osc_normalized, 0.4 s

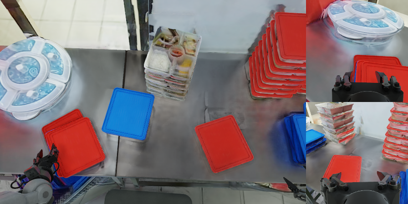R 309 -527 294, 71 43 -56, 52 -86 0, 89. L 376 450 105, 72 31 -63, 51 -84 17, 59. Camera 117 -35 1261, 41 3 -91, 7 -100 0

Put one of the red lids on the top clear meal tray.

[0.051, 0.333, -0.092, 0.016, 0.011, 0.033, -0.83, 0.000, 0.000, 0.000, 0.000, 0.000, 0.000, -0.31]
